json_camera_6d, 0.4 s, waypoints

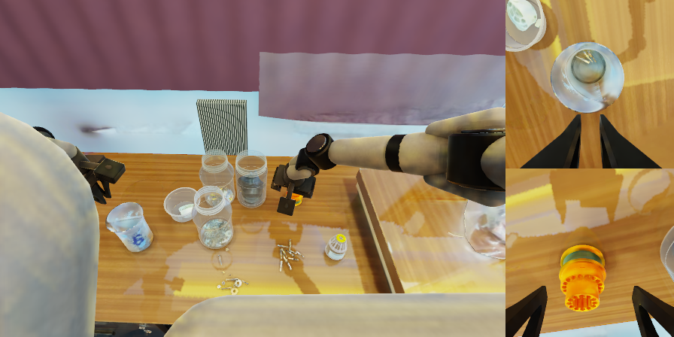R 122 70 771, 7 50 86, -95 -23 21, 72. L -353 69 591, 21 72 66, -22 70 -68, 15. Base. Camera 672, 0 -70 -71
{"right": {"position": [0.122, 0.070, 0.771], "rotation": [-0.307, 0.835, -0.456, -0.949, -0.232, 0.214], "gripper": 0.072}, "left": {"position": [-0.353, 0.069, 0.591], "rotation": [0.953, 0.004, -0.304, -0.221, 0.696, -0.683], "gripper": 0.015}, "base": [0.000, 0.000, 0.000]}

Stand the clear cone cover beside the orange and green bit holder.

{"right": {"position": [0.148, 0.076, 0.720], "rotation": [-0.430, 0.777, -0.460, -0.899, -0.324, 0.293], "gripper": 0.080}, "left": {"position": [-0.353, 0.070, 0.591], "rotation": [0.951, 0.011, -0.310, -0.230, 0.697, -0.679], "gripper": 0.017}, "base": [0.000, 0.001, -0.001]}
